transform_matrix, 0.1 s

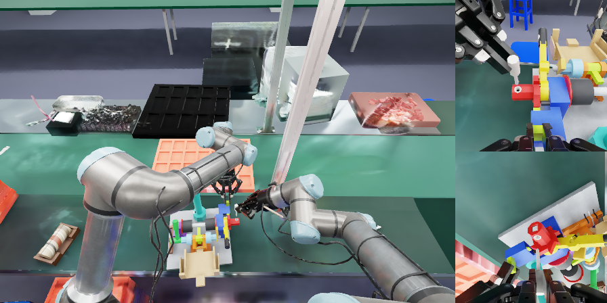R 410 -11 155, 13 69 -71, -91 36 18, 12. L 474 40 99, -67 -9 -73, -14 99 0, 14. Camera -59 10 974, 68 4 -73, 5 -100 0
right matrix: -0.386 -0.913 0.131 0.410 -0.628 0.364 0.688 -0.011 -0.676 0.183 -0.714 0.155; gripper: 0.012
left matrix: -0.726 -0.138 -0.674 0.474 -0.104 0.990 -0.091 0.040 0.680 0.004 -0.733 0.099; gripper: 0.014

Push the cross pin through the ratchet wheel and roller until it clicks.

right matrix: -0.388 -0.912 0.132 0.410 -0.627 0.367 0.687 -0.011 -0.675 0.184 -0.714 0.151; gripper: 0.000
left gripper: 0.000
